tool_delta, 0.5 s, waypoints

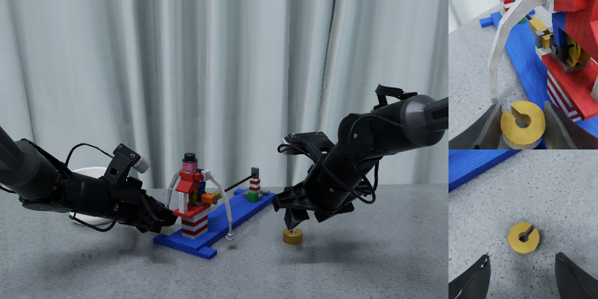R 131 311 718, -25 77 59, 93 1 38, 51. L -103 320 757, 66 45 60, 63 10 -77, 33. Camera 369, 0 27 96, 100 0 0

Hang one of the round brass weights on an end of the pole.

R500500500500500500501 L502496500503502495489
